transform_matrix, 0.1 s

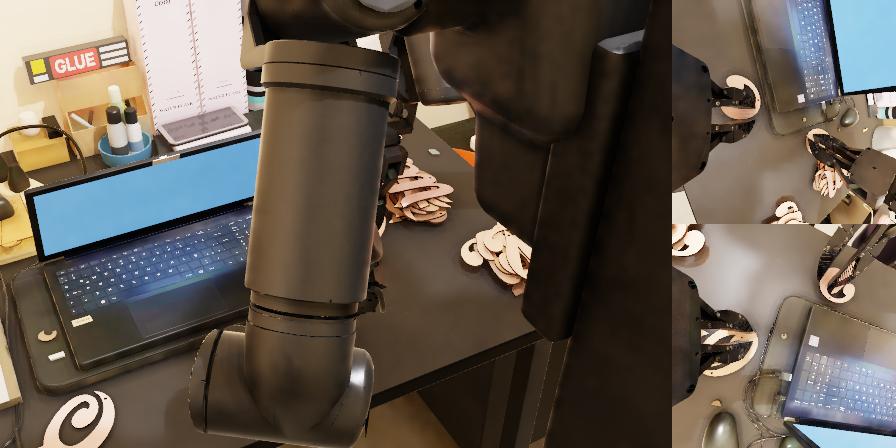R 431 -31 18, -7 26 -96, 96 27 0, 17. L 268 96 35, 51 -14 -85, -26 -96 0, 20. Camera -487 483 838, 70 -37 -61, -46 -89 0
right matrix: -0.259 0.963 -0.070 0.431 0.927 0.268 0.261 -0.031 0.270 0.003 -0.963 0.018; gripper: 0.017
left matrix: 0.817 -0.264 0.512 0.268 -0.225 -0.965 -0.138 0.096 0.531 -0.002 -0.848 0.035; gripper: 0.020

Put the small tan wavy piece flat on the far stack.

right matrix: -0.257 0.964 -0.069 0.431 0.929 0.267 0.258 -0.033 0.268 0.002 -0.964 0.018; gripper: 0.000
left matrix: 0.818 -0.264 0.512 0.268 -0.225 -0.965 -0.138 0.096 0.530 -0.002 -0.848 0.034; gripper: 0.000
